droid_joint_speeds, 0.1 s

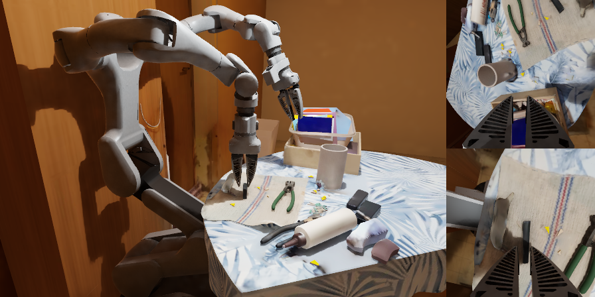R joints 18 -19 -115 -97 41 -52 53, 477 -19 48, 0 0 -100, 96 27 0, 23. L joints -47 57 131 -112 -17 27 -57, 606 241 232, 41 -4 -91, -86 33 -39, 27. Camera 729 -915 510, -32 88 -34, 94 34 0

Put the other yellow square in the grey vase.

[0.20, -0.58, -0.17, -0.50, -0.02, 0.04, -0.03, 0.75, 0.00, 0.00, 0.00, 0.00, 0.00, 0.00, 0.00, 0.78]
